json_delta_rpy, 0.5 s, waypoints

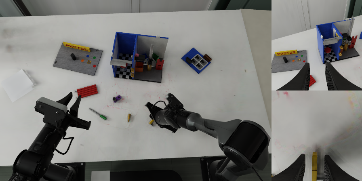R 222 -63 17, 21 23 -95, -65 -70 -30, 27. L 220 216 314, 87 -30 -38, -35 -93 -8, 22. Camera 4 38 957, 35 -2 -94, -3 -100 1

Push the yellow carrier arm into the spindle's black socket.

{"right": {"position": {"x": 0.0, "y": -0.3, "z": 1.5}, "rotation": {"roll": 0.0, "pitch": 0.0, "yaw": -0.5}, "grip": 0.00}, "left": {"position": {"x": 0.0, "y": 0.0, "z": 0.1}, "rotation": {"roll": 0.0, "pitch": 0.0, "yaw": -0.1}, "grip": 0.21}}
